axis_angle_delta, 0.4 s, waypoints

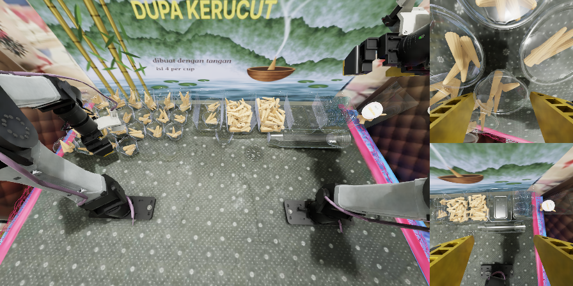R 275 -356 317, 50 -1 -86, -2 -100 0, 94. L 218 434 49, -2 -1 -100, -77 -64 2, 84. Camera -82 5 557, 52 2 -85, 3 -100 -1

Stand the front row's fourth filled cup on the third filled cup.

right position: 0.0 0.0 0.0
left position: 0.2 0.0 -0.2; rotation: 0.74 -0.30 0.60 0.8; gripper: 8.4
